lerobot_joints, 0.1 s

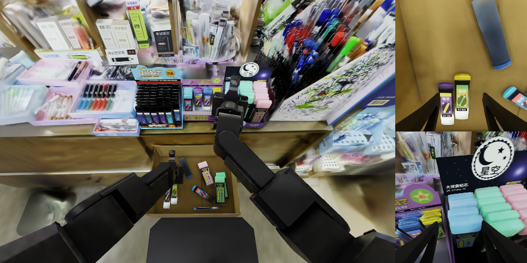R joints -16 1 40 -83 -7 -50 27, 627 -87 424, 92 -18 -35, -19 -98 -1, 57. L joints 19 -4 -50 33 46 21 -37, 438 136 68, 7 0 -100, 0 -100 0, 55. Torso joints 0. Base. Camera 218 25 882, 50 0 -86, 0 -100 0
{"right_j1.pos": -16.2, "right_j2.pos": 1.4, "right_j3.pos": 39.6, "right_j4.pos": -82.6, "right_j5.pos": -6.8, "right_j6.pos": -50.0, "right_j7.pos": 26.6, "right_grip.pos": 57, "left_j1.pos": 18.8, "left_j2.pos": -4.3, "left_j3.pos": -49.6, "left_j4.pos": 33.2, "left_j5.pos": 46.3, "left_j6.pos": 21.0, "left_j7.pos": -37.0, "left_grip.pos": 55, "t1.pos": 0.0, "forward.pos": 0.0, "left.pos": 0.0, "turn_left.pos": 0.0}

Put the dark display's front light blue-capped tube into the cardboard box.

{"right_j1.pos": -16.2, "right_j2.pos": 2.0, "right_j3.pos": 39.6, "right_j4.pos": -82.6, "right_j5.pos": -7.0, "right_j6.pos": -49.9, "right_j7.pos": 26.6, "right_grip.pos": 57, "left_j1.pos": 18.8, "left_j2.pos": -4.3, "left_j3.pos": -49.6, "left_j4.pos": 33.2, "left_j5.pos": 46.3, "left_j6.pos": 21.0, "left_j7.pos": -37.0, "left_grip.pos": 57, "t1.pos": 0.0, "forward.pos": 0.0, "left.pos": 0.0, "turn_left.pos": 0.0}
